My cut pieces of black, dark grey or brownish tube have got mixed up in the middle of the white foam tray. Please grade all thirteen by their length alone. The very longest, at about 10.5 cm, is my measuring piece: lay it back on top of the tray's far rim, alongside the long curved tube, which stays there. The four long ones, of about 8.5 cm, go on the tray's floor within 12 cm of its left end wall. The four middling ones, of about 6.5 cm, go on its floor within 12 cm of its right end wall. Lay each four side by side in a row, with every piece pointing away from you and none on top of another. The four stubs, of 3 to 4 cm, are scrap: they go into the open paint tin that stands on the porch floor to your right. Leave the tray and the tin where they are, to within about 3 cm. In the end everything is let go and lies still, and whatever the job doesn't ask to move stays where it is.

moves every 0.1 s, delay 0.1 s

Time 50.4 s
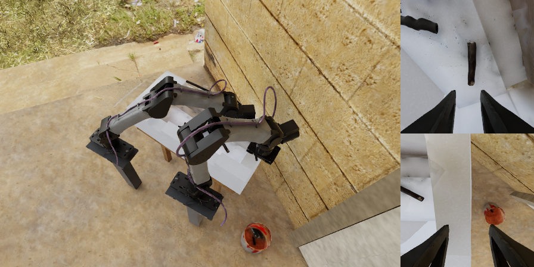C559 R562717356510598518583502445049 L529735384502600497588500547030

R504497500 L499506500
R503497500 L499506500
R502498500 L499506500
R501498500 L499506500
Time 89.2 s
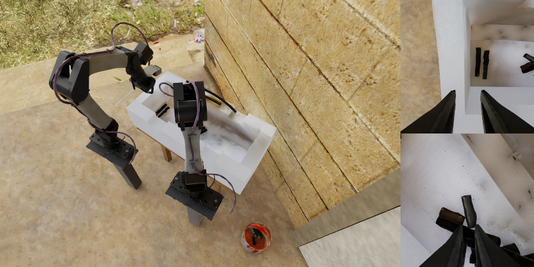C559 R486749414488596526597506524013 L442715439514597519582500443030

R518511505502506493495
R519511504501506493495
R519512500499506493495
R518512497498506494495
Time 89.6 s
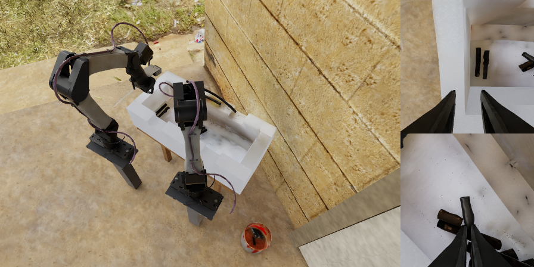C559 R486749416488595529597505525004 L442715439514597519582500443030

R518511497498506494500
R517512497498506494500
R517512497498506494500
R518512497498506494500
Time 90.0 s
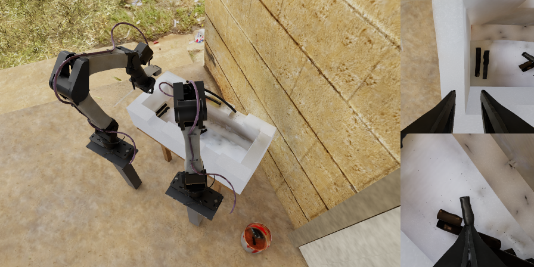C559 R486749416488595529597505524000 L442715439514597519582500443030

R517512497498506494508
R517512497498506494500
R517512497498506494500
R518512497498506494500
R518512497498506494500
R517512497498506494500
R517512497498506494500
R518507495498506494540
R518503494498506494540
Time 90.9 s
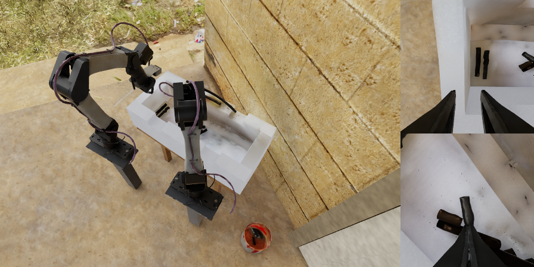C559 R487749416490595529597503524009 L442715439513597519582500443030

R514491492498505496540
R505479490498503499518
R503471490498502500510
R502464495
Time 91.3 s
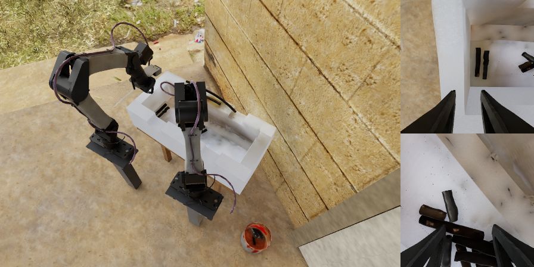C559 R491748414496596527598499520056 L442715439513597519582500443030

R501466503503502501500
R501471507504502501500
R501479508504502501500
R501484508504502501500
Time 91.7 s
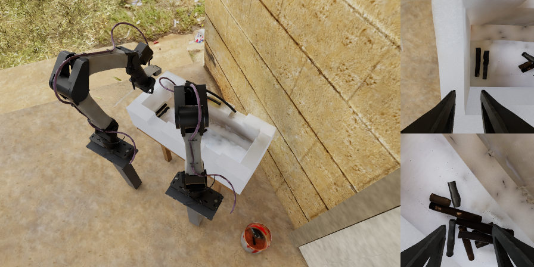C559 R492742411496597524598499520057 L442715439513597519582500443030

R501485510505502501500
R500484512506502501500
R500484513506502501500
R500484513506502501500
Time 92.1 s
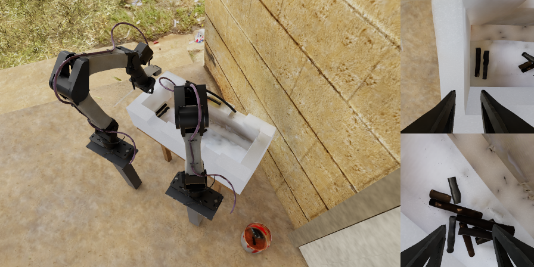C559 R492742411496597522598499520057 L442715439513597519582500443030

R500486512506502501500
R501490508504502501500
R501496504
R501499502
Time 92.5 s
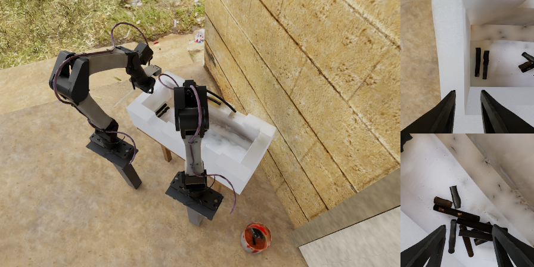C559 R491738413496596527598499520057 L442715439513597519582500443030

hold
hold
R496502505500498500495
R493505509499496500495
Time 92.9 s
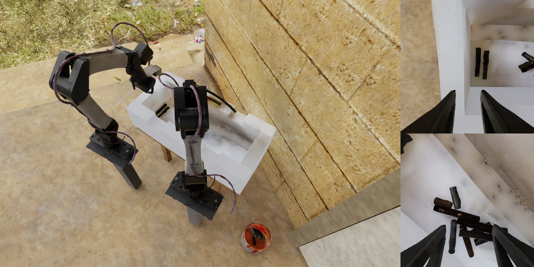C559 R491738413496596527598499519056 L442715439513597519582500443030

R488509515498492499495
R483517516494488499495
R480524512491485498495
R481525508490483498495
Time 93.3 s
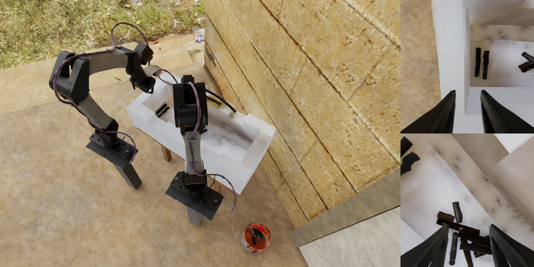C559 R489737421495596529597498523049 L442715439513597519582500443030

R485526502491485498495
R488527499491486499495
R491524494492490499495
R493524491493492500495
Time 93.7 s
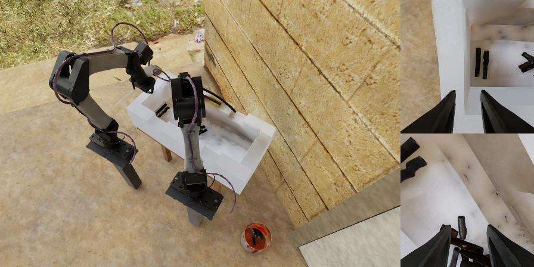C559 R485742426493597525594498534043 L442715439513597519582500443030

R495523489494494500495
R495523490495495500495
R496524490495496500495
R496524490495496500495
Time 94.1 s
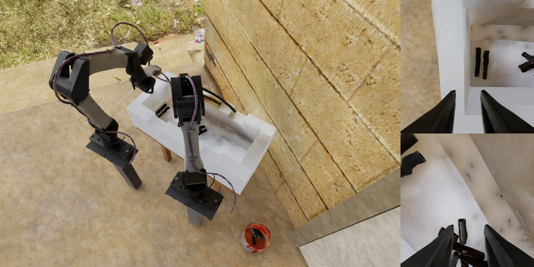C559 R484744426493597523593498536036 L442715439513597519582500443030

R496524490495496500495
R496525489495496500495
R496524489495496500500
R496522488495496500500
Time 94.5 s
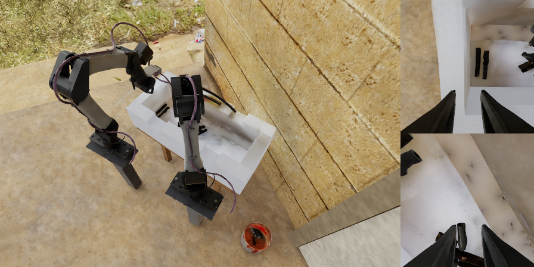C559 R484747427493597523593498536030 L442715439513597519582500443030

R496521487495496500500
R496520487495496500500
R496520486495496500500
R497520485494496500495
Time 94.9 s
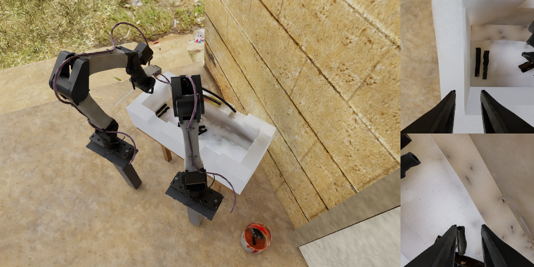C559 R484747428493597524593498536030 L442715439513597519582500443030

R497520484494496500495
R497519484494496500495
R497517485494497500495
R498514487495498499495
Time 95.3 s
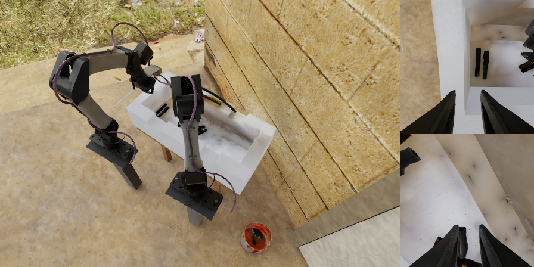C559 R484749427492597524593499538023 L442715439513597519582500443030

R500513487495499499495
R502508491496499499495
R502502496498500499495
R502502496498500499495
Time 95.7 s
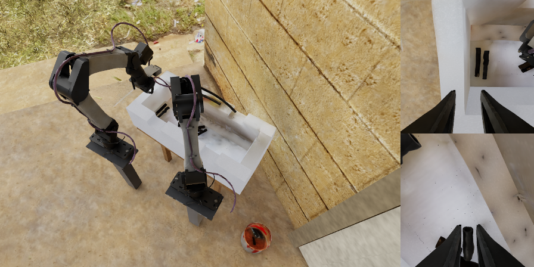C559 R483751425491597520592500540017 L442715439513597519582500443030

R503502497499500499495
R503502497499500499495
R503502497498501499495
R503502497498501498495
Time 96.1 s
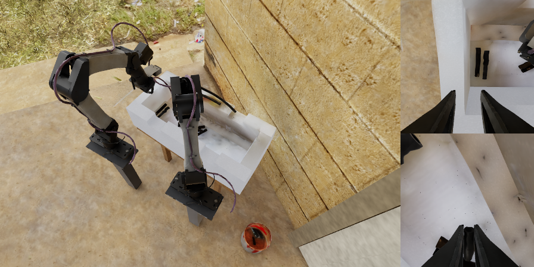C559 R483751425491597520592500540011 L442715439513597519582500443030

R503502497498501498495
R503502497499501498495
R503502497499501499508
R502502497
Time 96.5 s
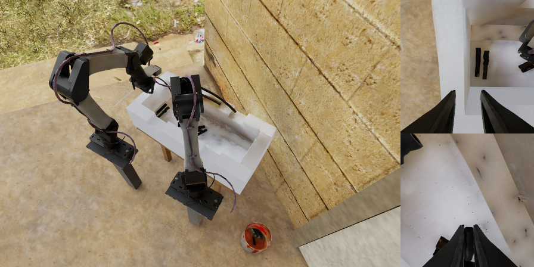C559 R483751425491597520592500540010 L442715439514597519582500443030

R502502496
R503502496
R502502496
R502502496
R502502497
R502502498
R502495498
R502488498
R503470497
R504453496
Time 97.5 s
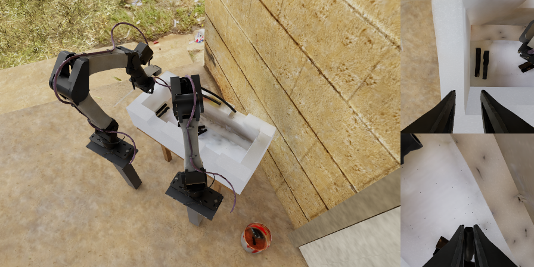C559 R483751424491598520592500540011 L442715439514597519582500443030

R512438492500505500500
R519427493504508500500
R526435491506511501500
R533449485505514501500
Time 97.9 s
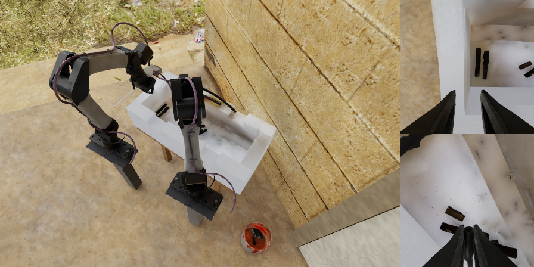C559 R486739418493599515593501538011 L442715439514597519582500443030

R533465478503515501500
R532475474501516501500
R531475477503516501500
R531474480504516501500
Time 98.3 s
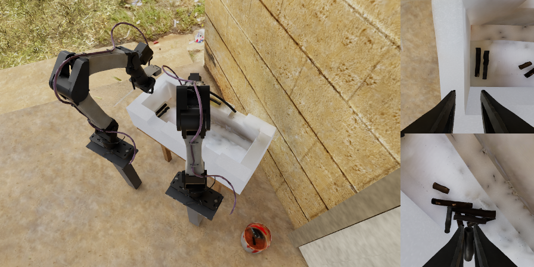C559 R496731409495599514597501524011 L442715439514597519582500443030

R533473481505517500500
R533474481505517500500
R532476480505517500500
R533477479505517500500
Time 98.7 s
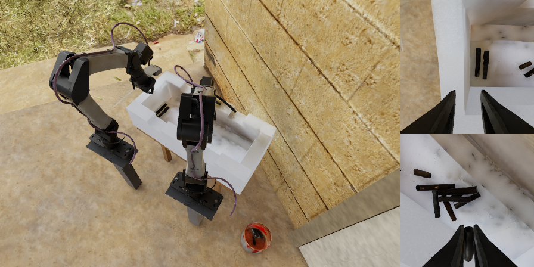C559 R507727401497599515600502508011 L442715439514597519582500443030

R533477478505517500500
R533477479505516500500
R532478478504515500500
R533478478504515499500
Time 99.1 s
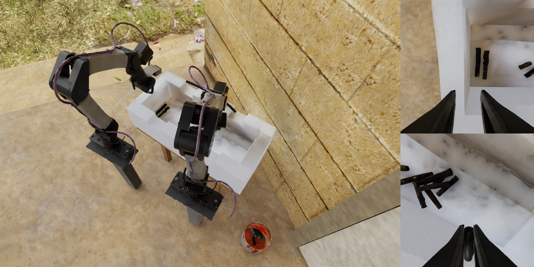C559 R517724391500599515599502490011 L442715439514597519582500443030

R531479477504514499500
R531479476504514499500
R531480475504513499500
R531480476504512499500
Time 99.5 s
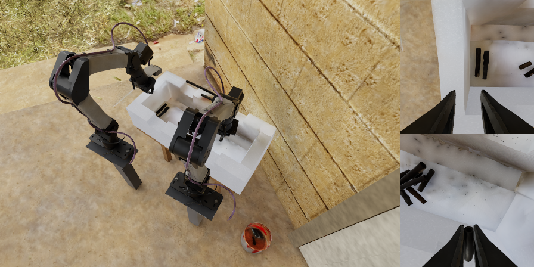C559 R528721382503599514596502472011 L442715439514597519582500443030

R530481475504512499500
R530481475504512499500
R529481477505511498500
R530480477505511498500
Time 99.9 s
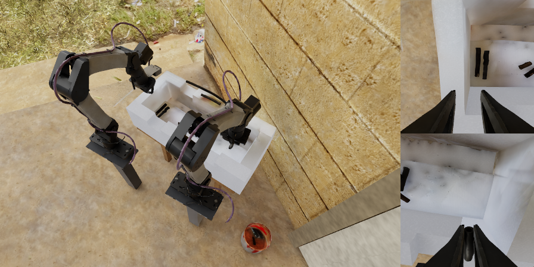C559 R538719371504599511590502456011 L442715439514597519582500443030

R531479478505511497500
R533478479506511496500
R535479479506511496500
R535480478505511496500
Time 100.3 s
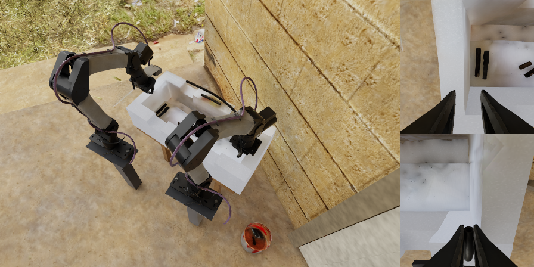C559 R546718360504599510581502442011 L442715439514597519582500443030

R534482478505511496500
R533485477504511496500
R534487475504512496500
R534488475504511496500
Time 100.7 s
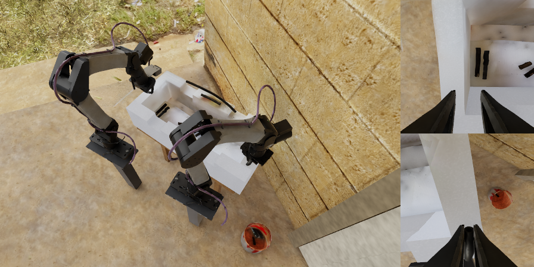C559 R555717350505599509571502430011 L442715439514597519582500443030

R534492474503512495500
R533497473503512495500
R533499474503512494500
R533505473503512493500
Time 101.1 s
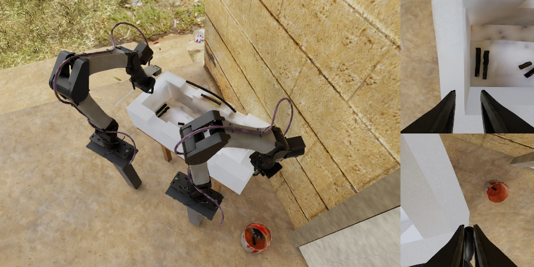C559 R561719339504600507559504419011 L442715439514597519582500443030

R533508474502512492500
R531511474502512491500
R527517475501513492500
R523522474501514493500
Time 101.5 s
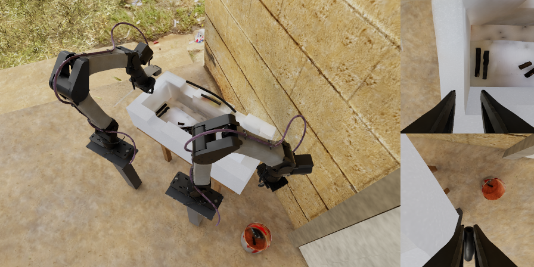C559 R567726330505600506547503412011 L442715439514597519582500443030

R521524475500514493500
R521525474500516492500
R523525473499516492500
R524524473499517492500
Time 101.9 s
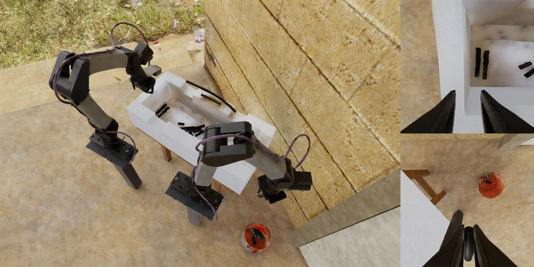C559 R567737322504600506534504406011 L442715439514597519582500443030

R524525472498516492500
R523526471498515492500
R523526471498514492500
R523527471498512492500
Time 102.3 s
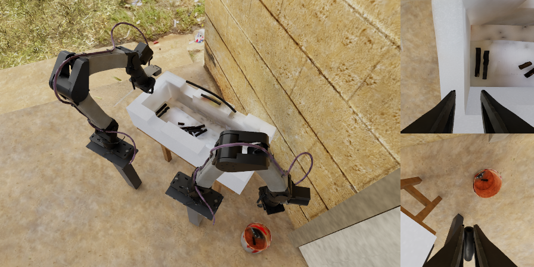C559 R569748314504600504520503402011 L442715439514597519582500443030

R523528472498509491500
R523527473498508491500
R522529474498505492500
R523530474498503492500
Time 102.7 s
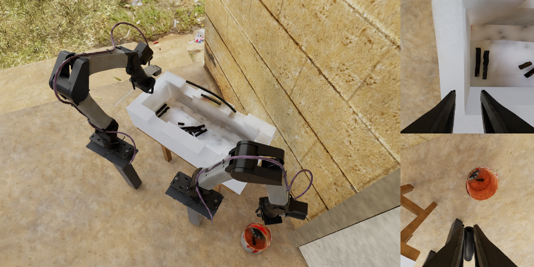C559 R569760307505600503511503401011 L442715439514597519582500443030

R525530475498501491500
R529530475497500490500
R531530476497499490500
R530530478497499490500
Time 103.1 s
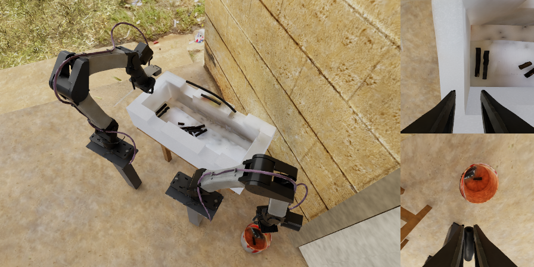C559 R569774302503600503508503400011 L442715439514597519582500443030

R528531480498499490500
R526533481498499491500
R525533483498499491500
R525534485498499491500
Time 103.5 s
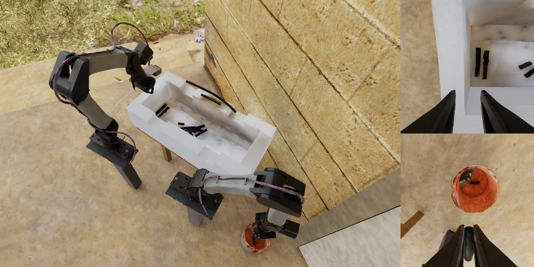C559 R570787299504600503508502400011 L442715439514597519582500443030

R524532487498499491500
R524529488498500492500
R523520489498500492500
R522515490499500492500
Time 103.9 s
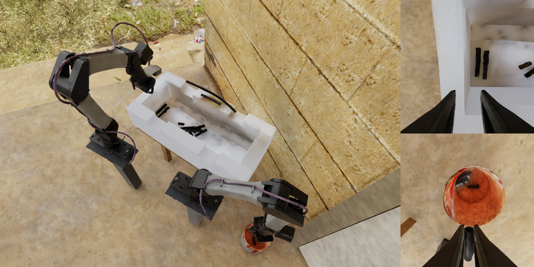C559 R571800298505600502509502400011 L442715439514597519582500443030

R521512490499500492500
R520512491499500493500
R518510492499500494500
R518507493499500494500
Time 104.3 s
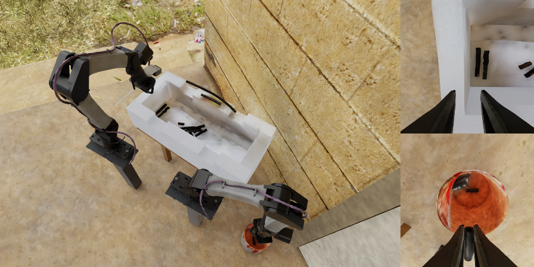C559 R572806297507600502509501400011 L442715439514597519582500443030

R518505493499500494500
R518505493499500494500
R517505493500500494500
R517505493500500495500
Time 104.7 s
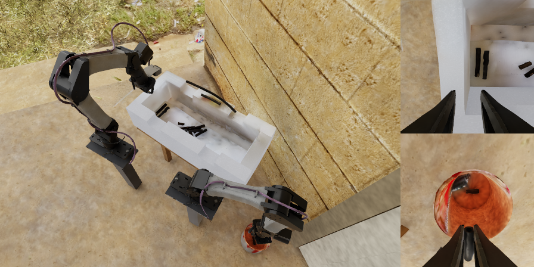C559 R572809297507600502509501400011 L442715439514597519582500443030

R516502493500500495500
R517499493500500495500
R516497494500500495500
R516497494500500495500
